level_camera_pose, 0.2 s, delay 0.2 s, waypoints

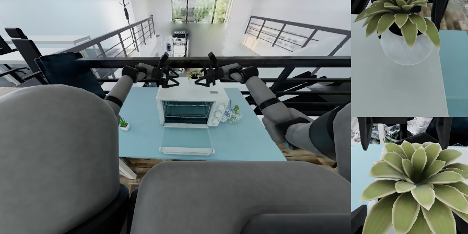R 111 280 542, -96 28 3, 3 0 100, 61. L 6 279 541, 96 29 -1, -1 -2 -100, 90. Base. Camera 642, -1 73 68, 100 1 0
R528570385404528503503500600061 L501570385596529499499498400090 B500500500

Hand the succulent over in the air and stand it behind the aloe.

R528570385404528502503500600057 L502569385596529499499499400090
